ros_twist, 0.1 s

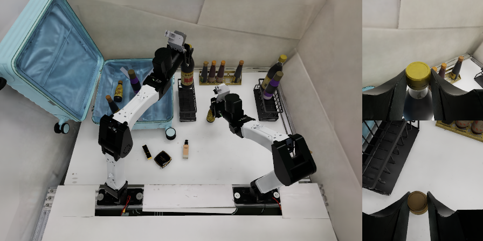R 408 -134 129, 83 36 -43, 40 -92 0, 25. L 544 -4 372, 86 -49 11, -50 -87 1, 32. Camera -151 26 953, 50 0 -87, -1 -100 -1

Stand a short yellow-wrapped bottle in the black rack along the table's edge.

right_twist: {linear: {x: 0.000, y: 0.000, z: 0.112}, angular: {x: 0.01, y: -0.03, z: 0.00}}
right_gripper: {position: 0.000}
left_twist: {linear: {x: 0.007, y: 0.008, z: 0.012}, angular: {x: -0.02, y: -0.07, z: 0.01}}
left_gripper: {position: 0.022}
